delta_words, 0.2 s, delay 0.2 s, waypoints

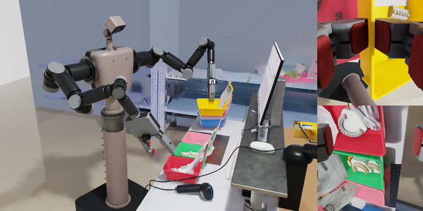R 22 762 1371, 49 85 20, -82 36 45, 106. L 373 702 1998, -1 89 -46, -7 -46 -89, 9. Base. Head 16 48. Camera 900, 0 34 94, 100 0 0

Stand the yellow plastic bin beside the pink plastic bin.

R right 0 tipaway 0 L left 8 down 20 near 59 tipaway 4 cw 6 tipright 1 close 1 B500500500
